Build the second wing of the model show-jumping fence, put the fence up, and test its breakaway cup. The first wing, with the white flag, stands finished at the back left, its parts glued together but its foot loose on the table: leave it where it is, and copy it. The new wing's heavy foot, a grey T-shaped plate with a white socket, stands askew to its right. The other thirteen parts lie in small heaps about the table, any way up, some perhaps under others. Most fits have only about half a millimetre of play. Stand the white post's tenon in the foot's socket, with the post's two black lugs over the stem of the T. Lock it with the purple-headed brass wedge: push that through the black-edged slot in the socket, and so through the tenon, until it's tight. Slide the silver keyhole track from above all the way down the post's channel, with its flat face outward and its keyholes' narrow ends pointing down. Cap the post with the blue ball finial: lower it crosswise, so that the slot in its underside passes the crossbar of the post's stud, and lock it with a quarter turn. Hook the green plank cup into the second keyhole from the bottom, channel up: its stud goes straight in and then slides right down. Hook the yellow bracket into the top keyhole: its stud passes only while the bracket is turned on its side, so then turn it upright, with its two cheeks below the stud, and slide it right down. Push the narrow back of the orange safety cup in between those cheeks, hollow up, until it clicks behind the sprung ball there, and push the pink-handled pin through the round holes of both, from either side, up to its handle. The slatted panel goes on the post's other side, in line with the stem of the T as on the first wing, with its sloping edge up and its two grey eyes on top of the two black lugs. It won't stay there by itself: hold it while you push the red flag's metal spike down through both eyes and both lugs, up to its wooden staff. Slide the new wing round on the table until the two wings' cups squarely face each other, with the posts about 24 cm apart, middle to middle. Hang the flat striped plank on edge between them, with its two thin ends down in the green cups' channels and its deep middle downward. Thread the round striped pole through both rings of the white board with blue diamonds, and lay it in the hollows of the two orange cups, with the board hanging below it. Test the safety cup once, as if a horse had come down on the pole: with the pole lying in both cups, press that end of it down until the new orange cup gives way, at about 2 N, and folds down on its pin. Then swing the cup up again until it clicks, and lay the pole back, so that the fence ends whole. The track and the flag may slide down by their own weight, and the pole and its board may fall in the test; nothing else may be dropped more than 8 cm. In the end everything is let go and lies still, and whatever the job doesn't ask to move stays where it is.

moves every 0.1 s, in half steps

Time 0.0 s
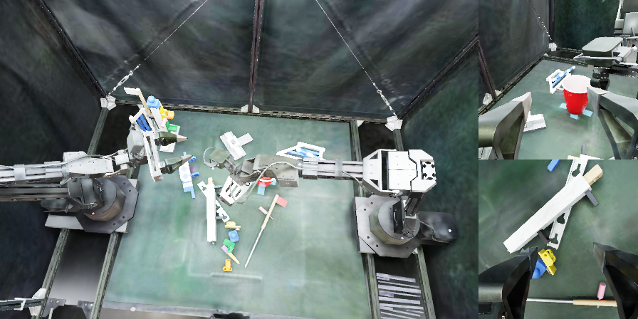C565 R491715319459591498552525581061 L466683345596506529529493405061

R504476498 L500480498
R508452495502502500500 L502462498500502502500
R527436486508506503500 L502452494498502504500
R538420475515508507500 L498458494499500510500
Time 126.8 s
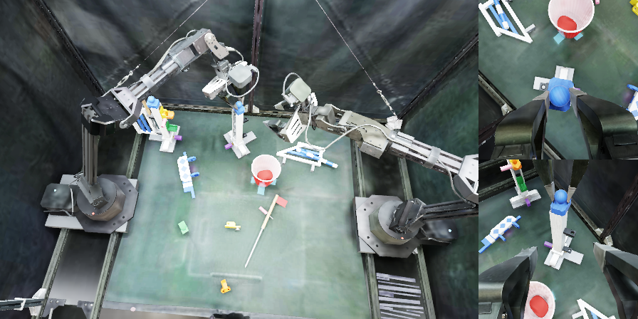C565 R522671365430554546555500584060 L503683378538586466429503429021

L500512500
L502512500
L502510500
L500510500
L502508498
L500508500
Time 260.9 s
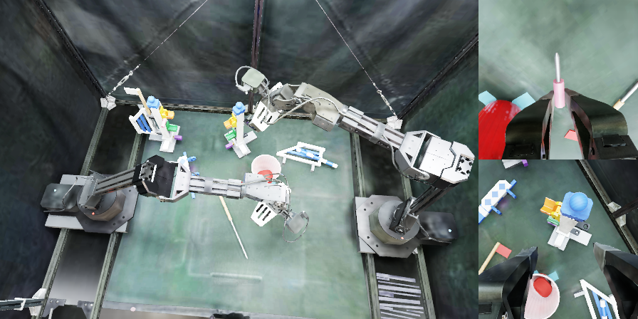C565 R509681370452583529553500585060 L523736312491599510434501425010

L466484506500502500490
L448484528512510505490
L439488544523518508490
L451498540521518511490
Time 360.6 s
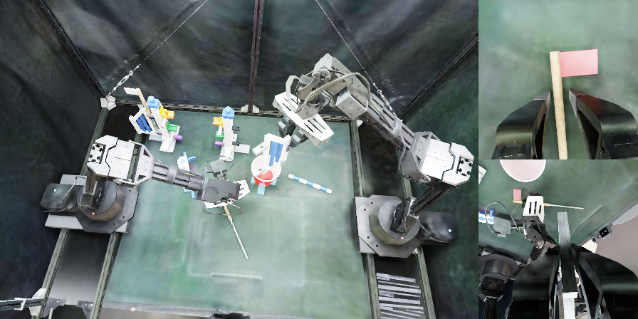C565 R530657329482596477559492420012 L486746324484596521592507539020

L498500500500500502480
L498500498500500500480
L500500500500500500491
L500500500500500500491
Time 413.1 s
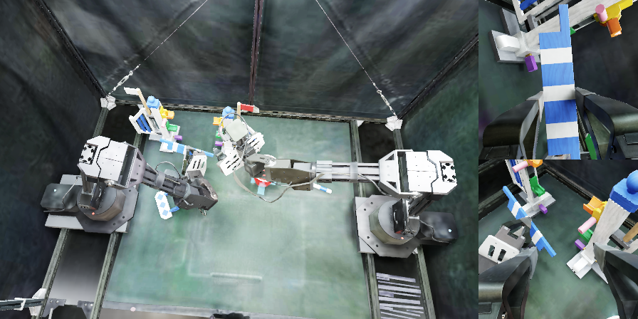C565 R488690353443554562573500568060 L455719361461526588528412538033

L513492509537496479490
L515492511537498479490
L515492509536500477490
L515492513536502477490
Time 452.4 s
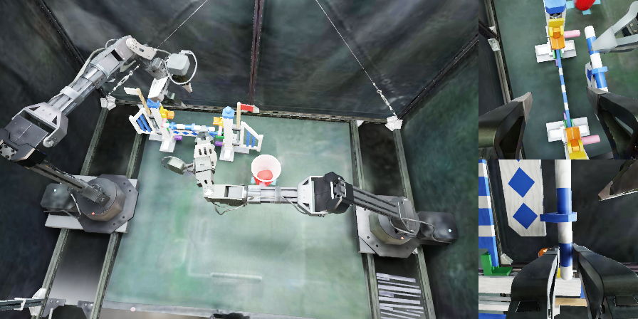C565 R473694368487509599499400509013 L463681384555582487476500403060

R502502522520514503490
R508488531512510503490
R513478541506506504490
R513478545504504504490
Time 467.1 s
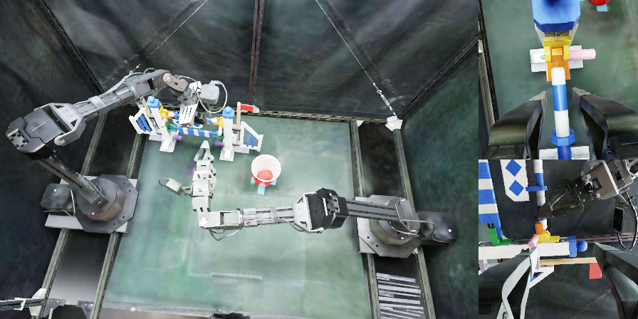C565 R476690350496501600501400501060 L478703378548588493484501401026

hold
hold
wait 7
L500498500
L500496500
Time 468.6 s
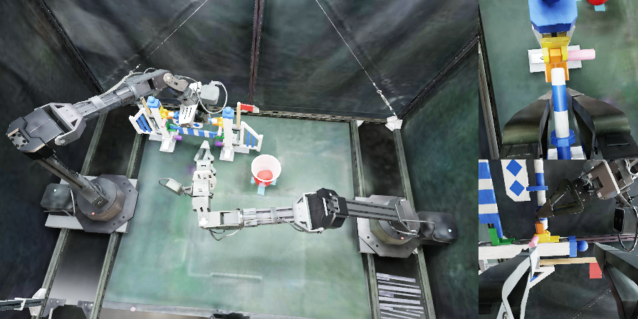C565 R476690350496501600502400501060 L478703378548588493483501401013

L500498504500498500487
hold
hold
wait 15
L500502500500506502490
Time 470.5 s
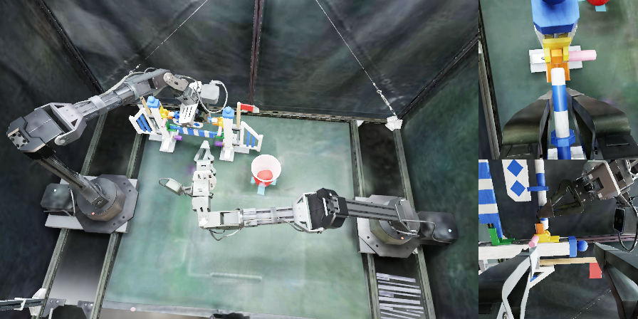C565 R476690350496501600502400501060 L478703378548588493483501401013

L498508502500510504490
L498512502501510508490
L496512502503506508490
L494514500503504510490
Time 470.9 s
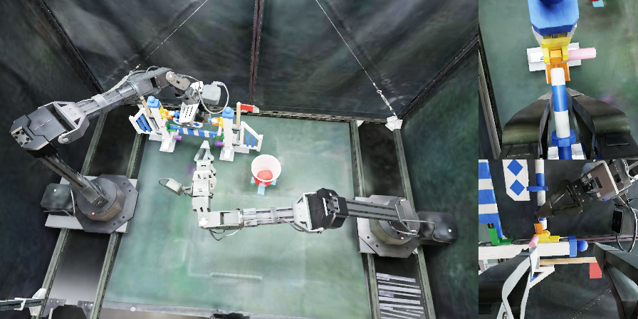C565 R476690350496501600502400501060 L478703378544589491480500402013

L494516500503502512490
L496516502503502512490
L498516500503502512490
L496516502503502512490
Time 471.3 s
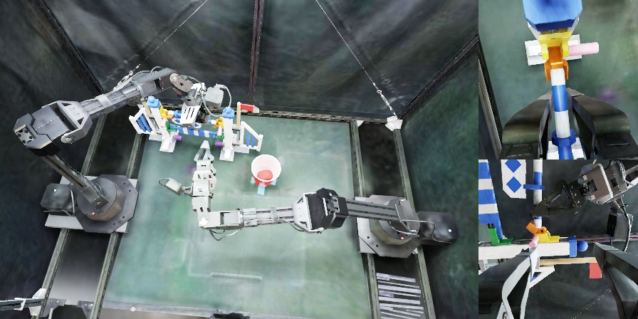C565 R476690350496501600502400501060 L477706378538592492479500402013

L498516502503500510490
L498514502503500508490
L498510500501502508490
L498508500
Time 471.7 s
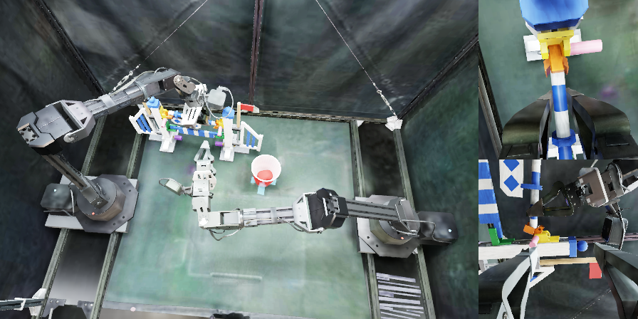C565 R476690350496501600502400501060 L476707378534594493480500402013

L500506502
hold
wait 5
L502498498500498498490
L502496496
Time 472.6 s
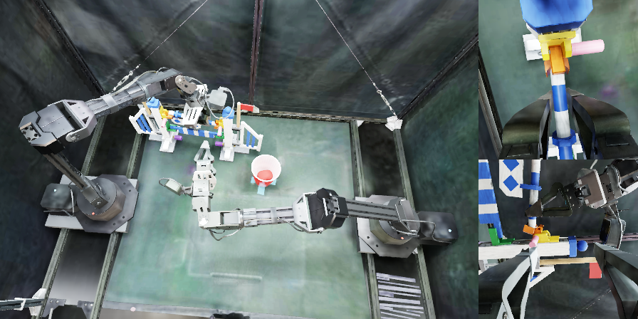C565 R476690350496501600502400501060 L477708378533594493479500402013

L502494496500496496490
L500492496500496494490
L500490496497496492490
L498486496497498490490
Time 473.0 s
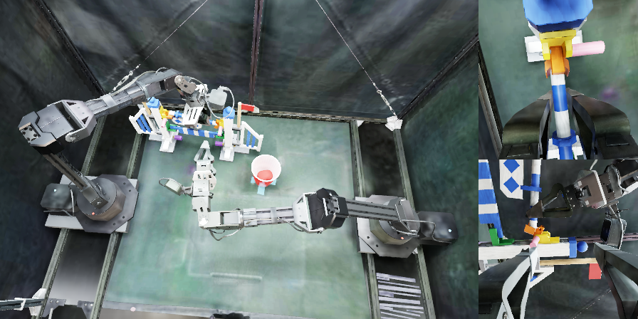C565 R476690350496501600502400501060 L477707379535593493480500402013

L500484494497498490490
L500484494499498490490
L502482494499498488490
L502484494497498488490
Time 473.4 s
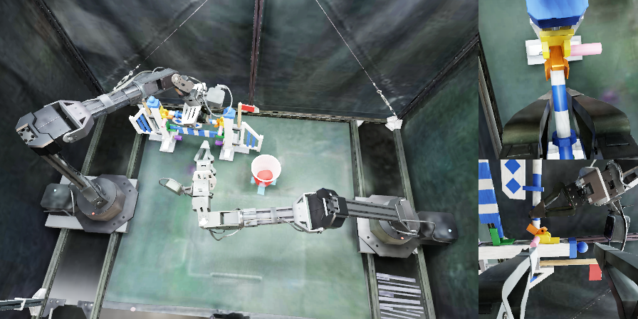C565 R476690350496501600502400501060 L478706379539592493480500402013

L502484494497498490490
L502486494499498492490
L499490492
L499492492
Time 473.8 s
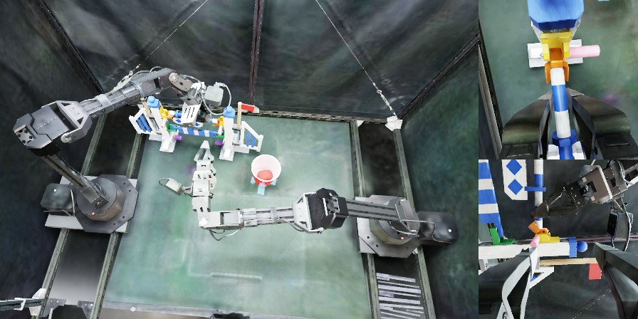C565 R476690350496501600502400501060 L478705379542590493481501402013

L499492492
L499494492
L499492492
L498496494
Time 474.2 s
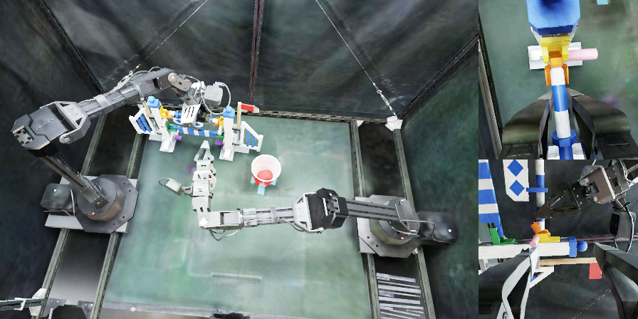C565 R476690350496501600502400501060 L478704378544590493481501402013

L498500494
hold
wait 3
L502498500498500498490
L502496502500500496490
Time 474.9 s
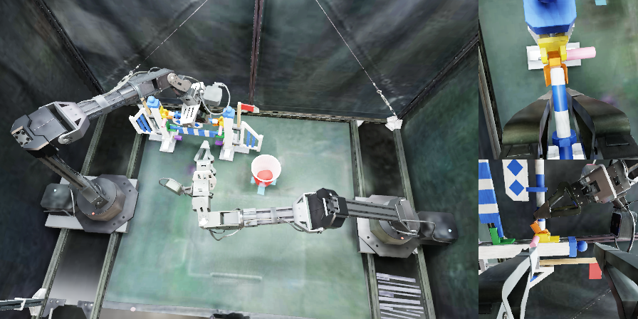C565 R476690350496501600502400501060 L478704378544590492481501402013

L504494504500498494490
L506492504499498492490
L506492504499498492490
L508490501499498492490
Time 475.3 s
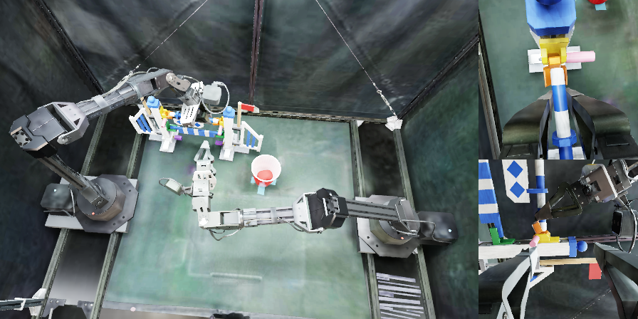C565 R476690350496501600502400501060 L479703378547588492482501402013

L508490501500498494490
L506492502500500494490
L506492502
L506494502
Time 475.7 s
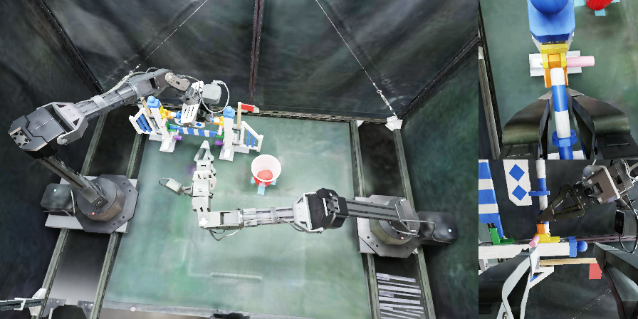C565 R476690350496501600502400501060 L480702378549587492482501402013

L506494502
L506494502
L504494502
L504494502
L504494502
L504496502
L504496502
L504496502
L504496502
L504496502
L502496502
hold
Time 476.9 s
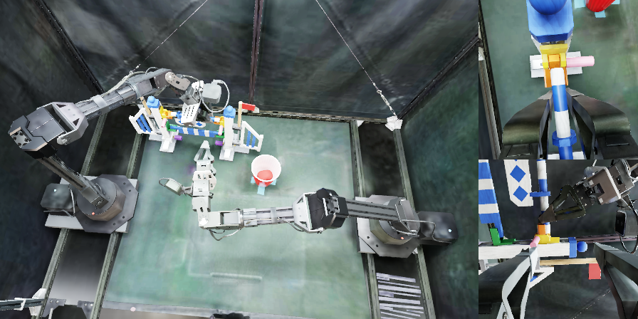C565 R476690350496501600502400501060 L480702378550586492482501402013

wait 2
L496500502
L494500502
L490500505
L486500505500498500490
L486500503
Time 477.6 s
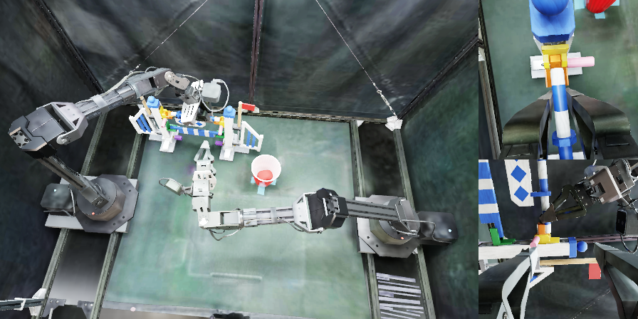C565 R476690350496501600502400501060 L480701378551586492483501402013

L486502505
L484506505
L484508505
L484510503
L484510505
L484510505
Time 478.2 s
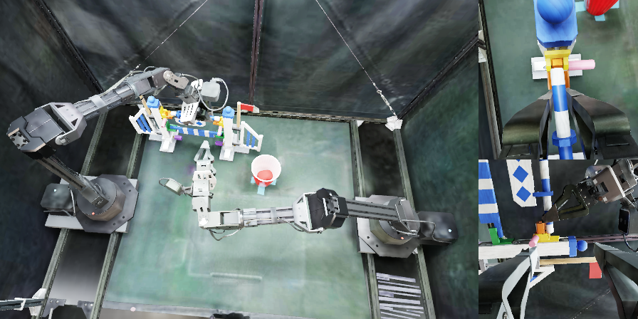C565 R476690350496501600502400501060 L480700378551586492483501401013

L486510505
L492506501
L496504498
hold
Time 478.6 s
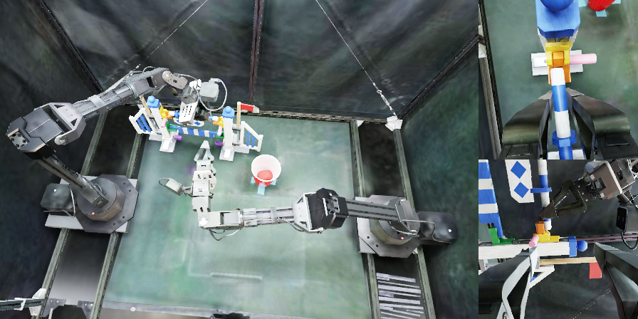C565 R476690350496501600502400501060 L479701379550586493483501401013

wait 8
L500500500
L500504498
L498504498
L500504500
hold
L500502500
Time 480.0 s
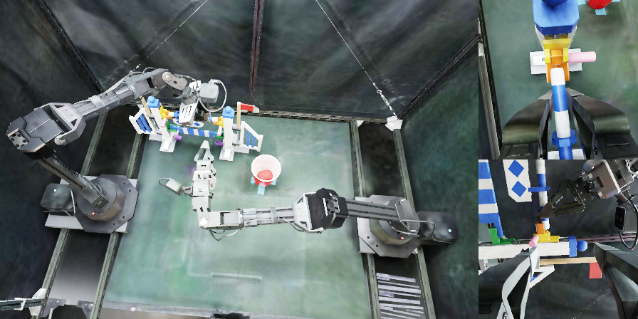C565 R476690350496501600502400501060 L478702378550586492483501401013

L500500500500502498490
hold
hold
hold
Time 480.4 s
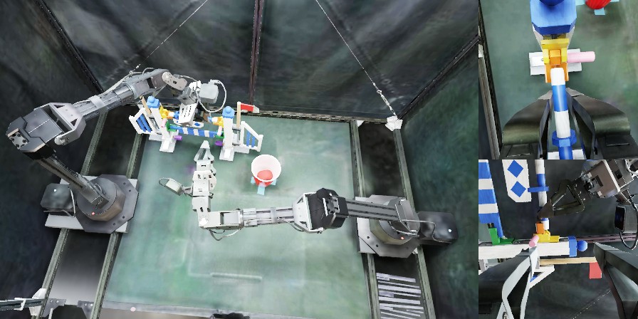C565 R476690350496501600502400501060 L478702378550586492482501402013

L500500500500500500514
L500500502500500500514
L500502500500500500511
hold
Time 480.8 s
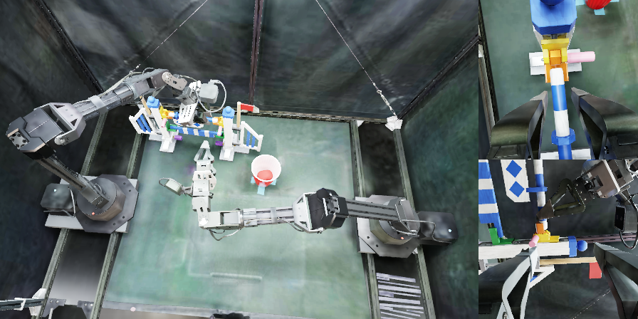C565 R476690350496501600502400501060 L478702378550586492483501402025

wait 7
R505510508502500498500 L498494500
R509518517504500496500 L494492500
R516530527503496492464 L488482503
R527532538505496490464 L484474503
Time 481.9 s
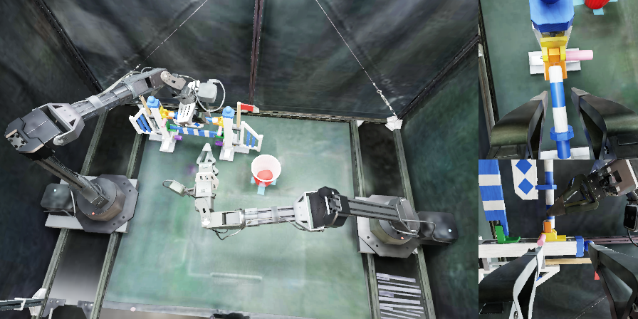C565 R478695352495500600497400500040 L477701378550586491482500402025

R533532544505498490476 L484472505
R533532542505498490494 L488472505
R528528532503498492500 L492474507
R520516521 L496480506
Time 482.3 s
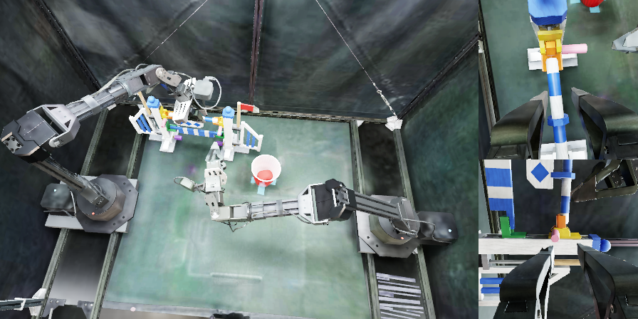C565 R483701358493498600491400497025 L475698378550586491482500402025

R513508519 L497480508
R512508521502498498500 L497480508
R514506525 L495478508
R514506525 L497478508
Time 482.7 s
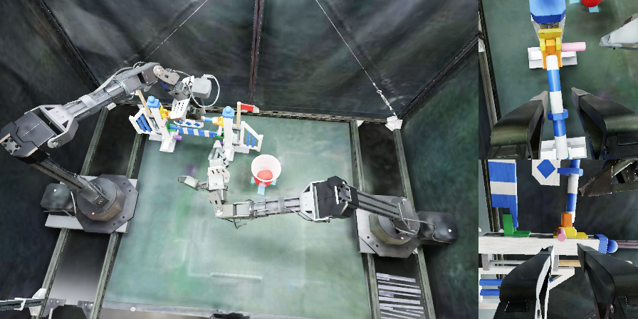C565 R484703360491497600490401497025 L473696378550586491482500402025

R512504521500500498500 L499480508
R507502520 L501484508
R505500520 L501488508
R504498522 L502490506
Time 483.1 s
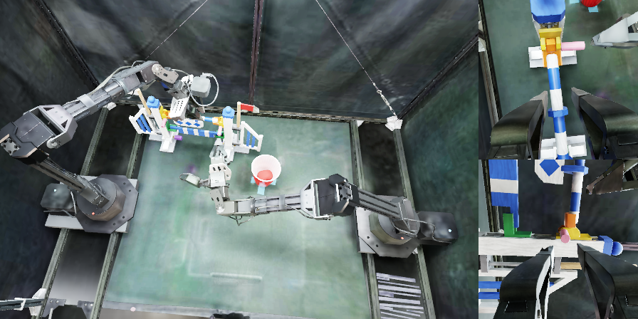C565 R485704363491498600489401497025 L473695378550586491482500402025

R503498518 L503492508
R505498512 L500494504
R505500508 L500496504
R502500504
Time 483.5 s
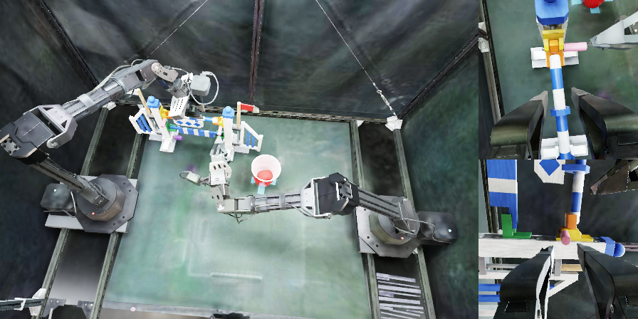C565 R485704364491498600489401497025 L473694379550586492482501402025

R504498506
R502498506
R504498506
R502496504
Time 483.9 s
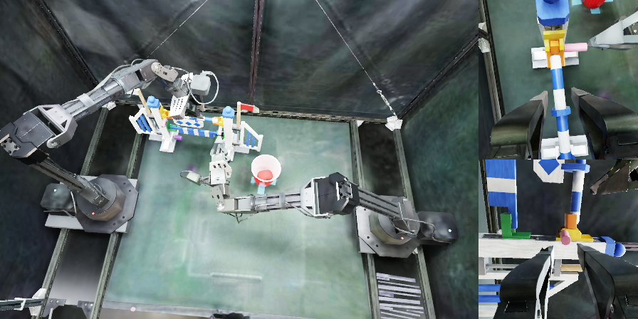C565 R485703364491498600489401497025 L473694379550586492482501402025

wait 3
R501502508
R501498516
R500498524
R498498526
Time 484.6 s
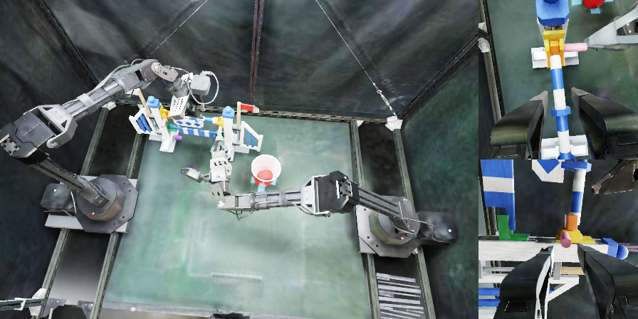C565 R486703367491498600489401497025 L473694379550586492482501402025

R496498522
R495498512
R495498510
R493500511
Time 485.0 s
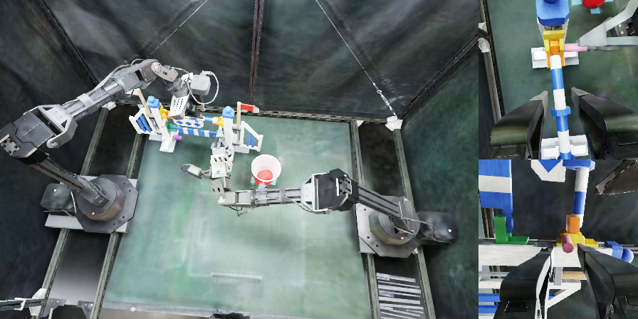C565 R486703370492498600489401497025 L473694379550586492482501402025

R493496511
R495498508
R494500504
R494500502
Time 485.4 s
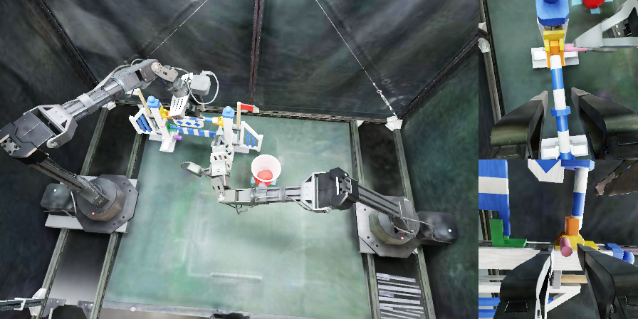C565 R486703371492498600489401497025 L473694379550586492482501402025

R494502500
R496502500
R496502500
R496502500500500500494
R498506500500500498494
R498506500
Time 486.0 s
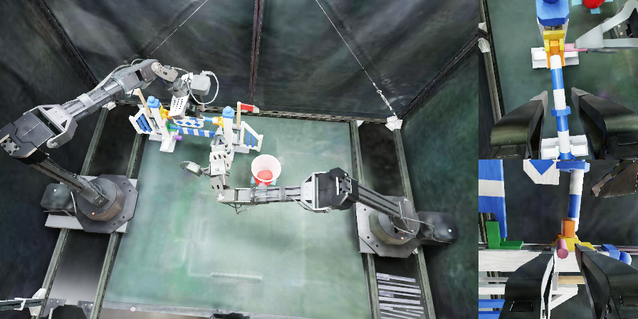C565 R485702371491497600490401497020 L473694379550586492482501402025

R498508500
R500510500
R500506500
R500506498
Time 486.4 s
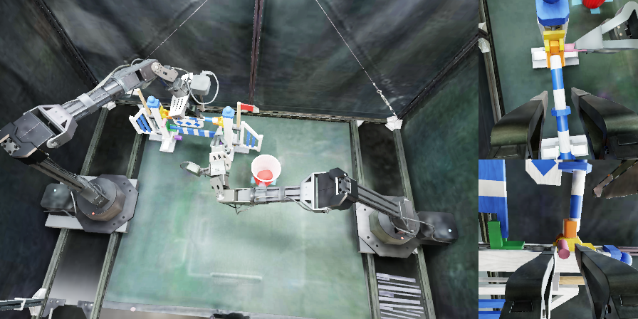C565 R485702371491498600489401497019 L473694379550586492482501402025

R500504498
hold
hold
hold
R500502498500500500481
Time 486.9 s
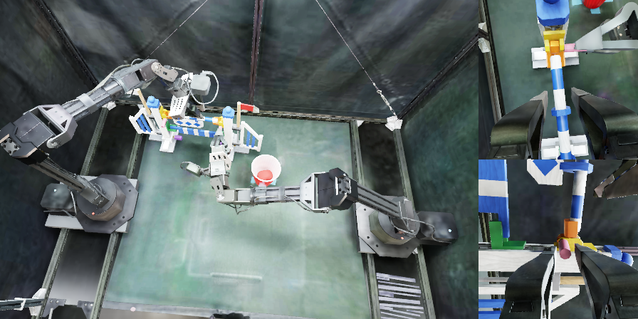C565 R485702371491498600489401497015 L473694379550586492482501402025

R500502498500500500481
R500502500500500500490
R498498498500500500490
R500500498500500500490
R500500502
R500500504
R500500504
R501498508
R500498506
R500498506
R502498506
R502498506
R502498506
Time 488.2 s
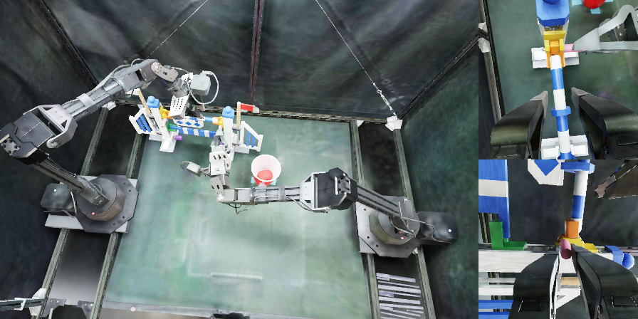C565 R485703372491498600489401497011 L473694379550586492482501402025

R502500504
hold
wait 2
R500500502500500500517
R500498502500500502517
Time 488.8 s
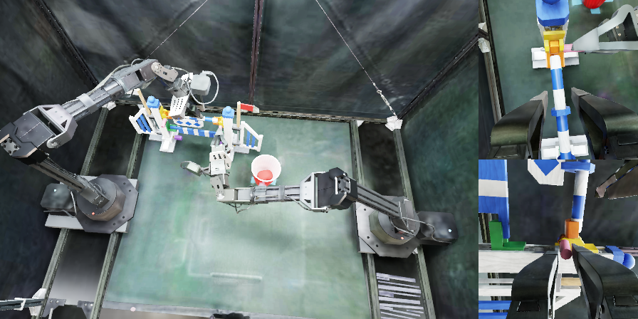C565 R485703372492498600489401497019 L473694379550586492482501402025

R500500502500500500514
hold
R500498496
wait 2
R499500492
R501502486
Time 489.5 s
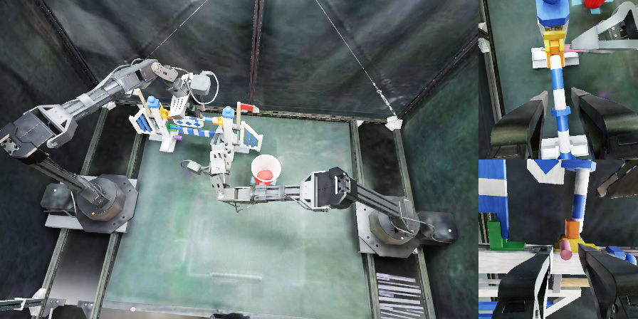C565 R486703373492497600489401497027 L473694379550586492482501402025

R500498476
R502500466
R499498458
R499496454
